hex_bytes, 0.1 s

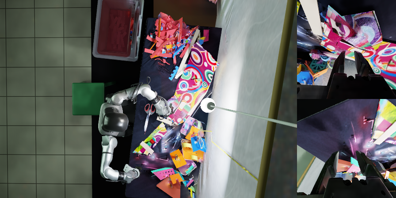R -130 1912 -549, 24 97 -11, 42 0 91, 42. L 106 1938 -116, 46 89 -2, 4 0 100, 22. Camera 2006, -3 100 -2, 100 3 0

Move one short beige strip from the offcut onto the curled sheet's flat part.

8008008008008008007B98497C57E482484D85B91A
